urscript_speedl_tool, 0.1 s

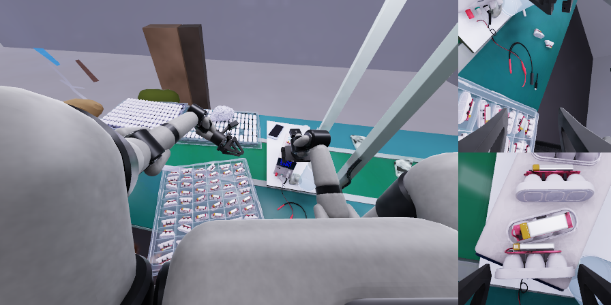R 292 540 482, 6 89 46, 100 -6 -2, 71. L 45 472 451, 83 45 -34, 23 -82 -52, 41. Base. Camera 705, 0 72 69, 100 0 0

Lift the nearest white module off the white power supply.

speedl(in_tool([0.022, -0.007, -0.011, 0.01, 0.06, 0.02]), a=5) # right
rq_move(52) # right
speedl(in_tool([0.000, 0.000, 0.000, 0.00, 0.00, 0.00]), a=5) # left
rq_move(135) # left
set_base([0.000, 0.000, 0.00])
